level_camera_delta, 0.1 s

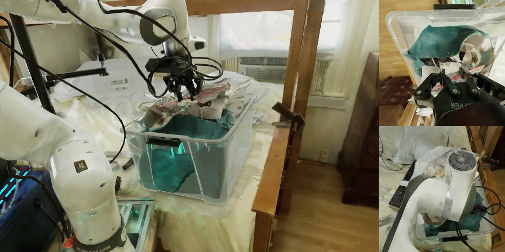R -26 296 769, 10 99 14, -90 3 44, 43. Camera 657, -3 46 89, 100 6 0

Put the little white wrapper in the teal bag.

R513525498505499499490
